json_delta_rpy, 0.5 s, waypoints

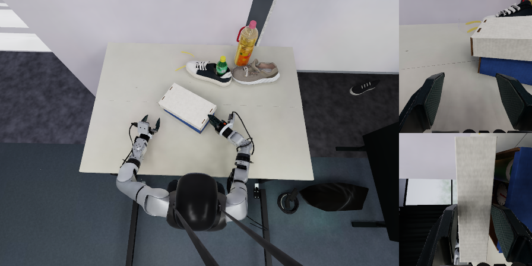R 407 -39 97, 66 74 -11, -2 -13 -99, 35. L 401 248 61, 97 -21 -12, -21 -98 1, 60. Camera 14 4 1000, 33 0 -95, 6 -100 2

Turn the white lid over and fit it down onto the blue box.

{"right": {"position": {"x": -0.6, "y": -2.7, "z": -15.0}, "rotation": {"roll": 2.2, "pitch": 2.7, "yaw": -0.2}, "grip": 0.00}, "left": {"position": {"x": 0.0, "y": -0.2, "z": -0.2}, "grip": 0.74}}
